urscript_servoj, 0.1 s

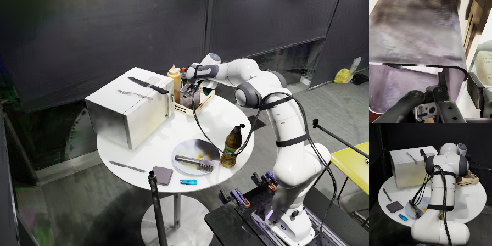R joints 4 41 -7 -82 31 146 -53, 834 9 125, 45 22 -87, -51 86 -4, 29. Camera -372 732 1031, 67 -39 -63, -50 -86 0
servoj([0.0722, 0.7112, -0.1268, -1.4248, 0.5365, 2.5430, -0.9245])
rq_move(170)

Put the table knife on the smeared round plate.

servoj([0.0748, 0.7085, -0.1284, -1.4278, 0.5372, 2.5413, -0.9184])
